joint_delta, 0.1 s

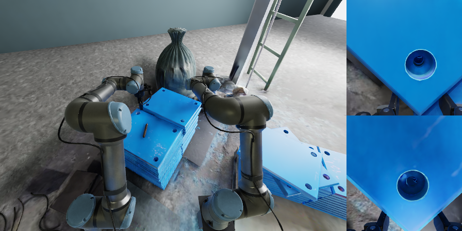R joints -83 -131 -67 -76 93 -96, 744 -333 427, -5 7 -100, 98 22 -4, 60. L joints -93 -124 -73 -75 93 74, 696 153 458, -5 4 -100, -97 -23 4, 53. Camera -126 -62 1236, 68 -3 -73, -4 -100 1

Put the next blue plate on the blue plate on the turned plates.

R503502503496503501460 L498501504495495499461
